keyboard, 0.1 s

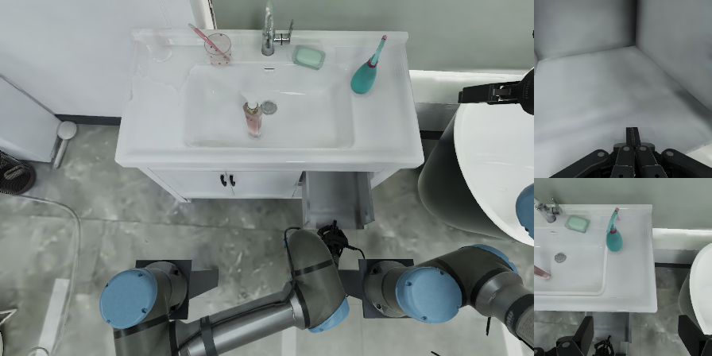R 420 474 309, -1 88 47, 100 -1 3, 88. L 309 1245 176, 30 50 81, 94 0 -34, 0. Camera 884, 1 96 29, 100 -1 0

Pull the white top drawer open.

L> r3 s1
